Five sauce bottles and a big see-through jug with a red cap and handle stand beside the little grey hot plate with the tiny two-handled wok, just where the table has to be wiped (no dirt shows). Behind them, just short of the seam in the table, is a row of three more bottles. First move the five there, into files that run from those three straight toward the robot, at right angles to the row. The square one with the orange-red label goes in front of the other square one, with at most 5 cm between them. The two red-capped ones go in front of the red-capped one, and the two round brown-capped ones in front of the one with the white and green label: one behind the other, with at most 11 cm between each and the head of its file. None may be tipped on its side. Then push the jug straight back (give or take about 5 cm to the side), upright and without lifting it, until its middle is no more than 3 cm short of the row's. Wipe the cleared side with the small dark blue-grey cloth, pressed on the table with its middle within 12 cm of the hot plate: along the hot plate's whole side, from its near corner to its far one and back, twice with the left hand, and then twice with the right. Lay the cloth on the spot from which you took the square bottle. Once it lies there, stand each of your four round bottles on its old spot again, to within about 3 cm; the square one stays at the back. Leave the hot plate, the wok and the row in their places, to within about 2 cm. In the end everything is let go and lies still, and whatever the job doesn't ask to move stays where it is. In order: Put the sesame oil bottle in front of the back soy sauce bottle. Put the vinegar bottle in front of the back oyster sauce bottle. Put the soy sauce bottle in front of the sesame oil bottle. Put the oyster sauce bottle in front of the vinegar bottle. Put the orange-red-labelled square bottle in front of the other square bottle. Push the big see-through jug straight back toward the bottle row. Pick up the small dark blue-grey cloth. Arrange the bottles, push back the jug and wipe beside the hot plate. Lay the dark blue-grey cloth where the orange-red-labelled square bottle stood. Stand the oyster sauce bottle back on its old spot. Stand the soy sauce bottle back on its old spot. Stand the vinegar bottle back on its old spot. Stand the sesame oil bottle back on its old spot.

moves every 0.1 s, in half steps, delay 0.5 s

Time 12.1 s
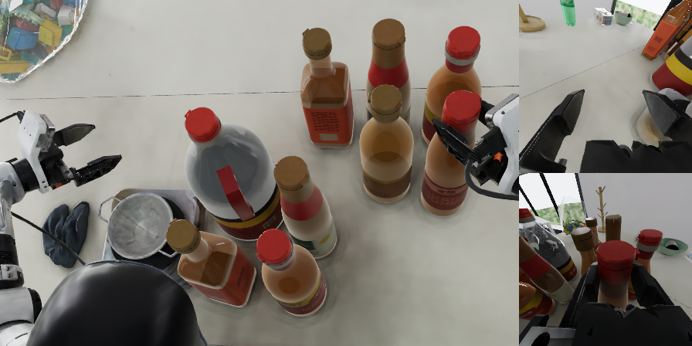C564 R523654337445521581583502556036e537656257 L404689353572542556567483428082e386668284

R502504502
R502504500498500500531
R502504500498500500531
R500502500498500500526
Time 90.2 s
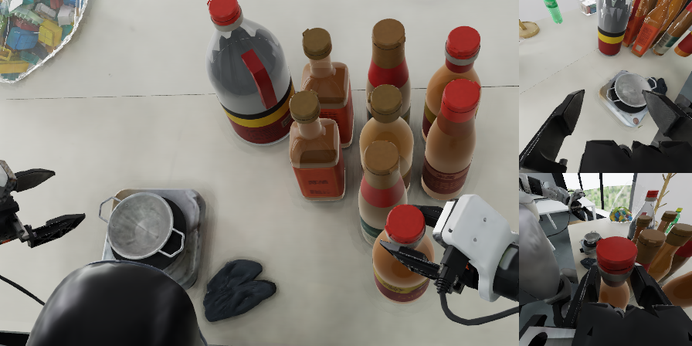C564 R502650301417531546548499588034e536658243 L403668323564557551565494424081e379627257

R454532499496490504490
R478536503498496504490
R491532505
R499526508
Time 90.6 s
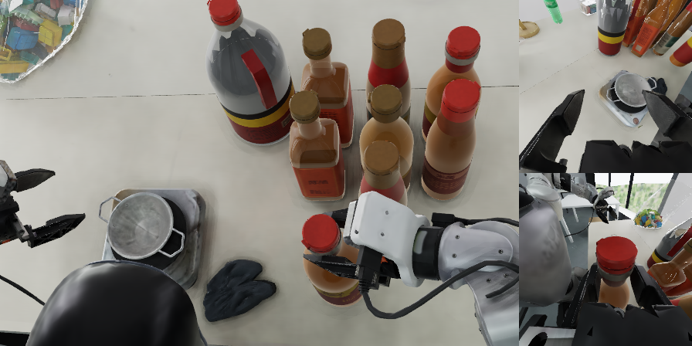C564 R481650299408532524525497597034e537654250 L403668323564557551565494424081e379627257

R501524506
R501512506
R500504504
R500498504502500502533
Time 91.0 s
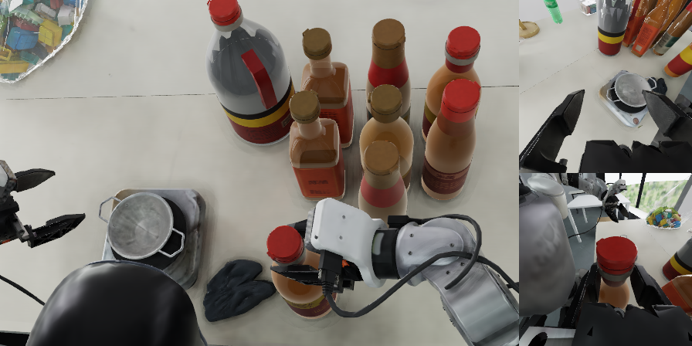C564 R473655298407532516518501598034e537655253 L403668323564557551565494424081e379627257

R500498504502500502533
R500500504500502502528
R502502502498502502508
R502504502
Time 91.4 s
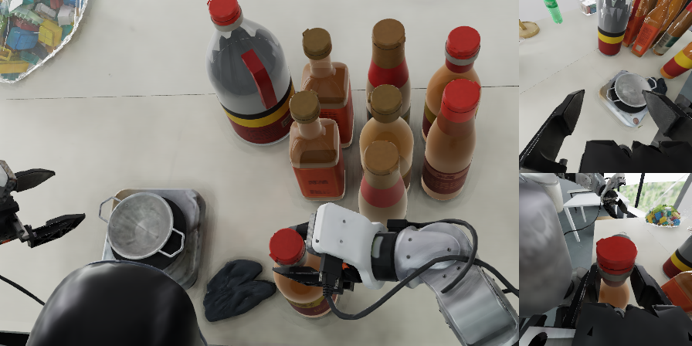C564 R473659299407532517518500598034e537658252 L403668323564557551565494424081e379627257

hold
hold
hold
hold
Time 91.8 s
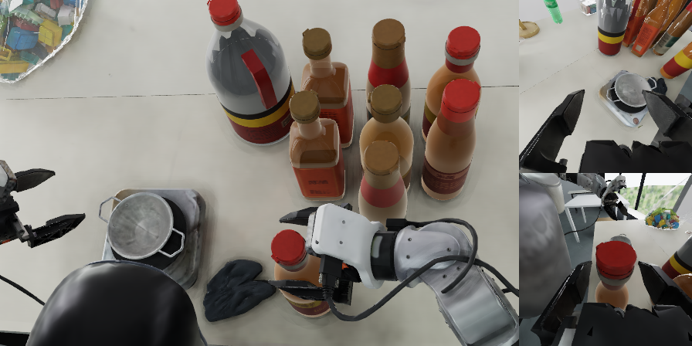C564 R473659299406530517518498598065e536658252 L403668323564557551565494424081e379627257

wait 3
R510486497
R519474494500498502500
R544444499500500504500
R563418501503502508500
R581406521503514510506
R589406536504524514506
